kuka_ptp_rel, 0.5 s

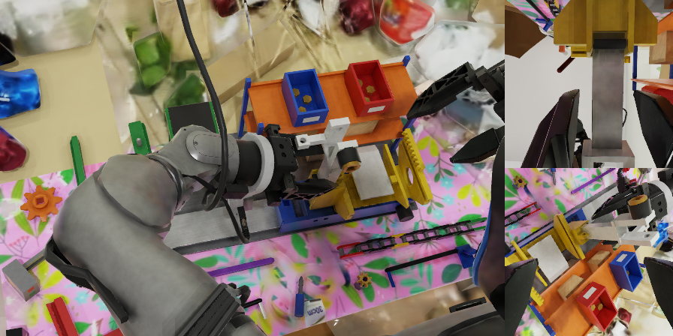R joints -94 -85 102 8 10 -63 30, 238 -125 215, 0 68 -74, 44 66 61, 80. L joints -90 42 -128 21 97 35 41, 268 -26 127, -5 -90 -43, 100 -6 1, 41. Camera 20 194 715, 40 -21 -89, -28 -95 10

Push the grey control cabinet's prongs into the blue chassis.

R: GRIP(80.6)
L: PTP_REL {A1 -0.34, A2 9.80, A3 -0.63, A4 -4.10, A5 -0.03, A6 2.47, A7 3.41}
L: GRIP(42.5)
